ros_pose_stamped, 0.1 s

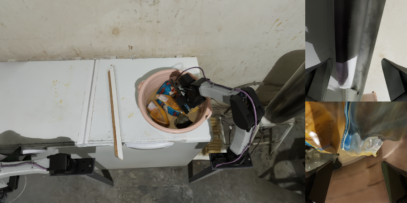R 296 -240 396, 19 -4 -98, 52 -84 14, 87. L 115 744 254, 96 23 -16, 15 8 99, 87. Camera -172 21 1338, 48 -3 -88, -4 -100 1
right_pose: {position: {x: 0.2956, y: -0.2399, z: 0.3960}, orientation: {x: 0.955, y: 0.279, z: 0.088, w: 0.047}}
right_gripper: {position: 0.0870}
left_pose: {position: {x: 0.1146, y: 0.7438, z: 0.2542}, orientation: {x: 0.460, y: 0.608, z: 0.500, w: 0.411}}
left_gripper: {position: 0.0870}

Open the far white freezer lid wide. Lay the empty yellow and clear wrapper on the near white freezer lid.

right_pose: {position: {x: 0.3058, y: -0.2414, z: 0.3817}, orientation: {x: 0.956, y: 0.272, z: 0.099, w: 0.042}}
left_pose: {position: {x: 0.1153, y: 0.7591, z: 0.2832}, orientation: {x: 0.469, y: 0.605, z: 0.518, w: 0.383}}
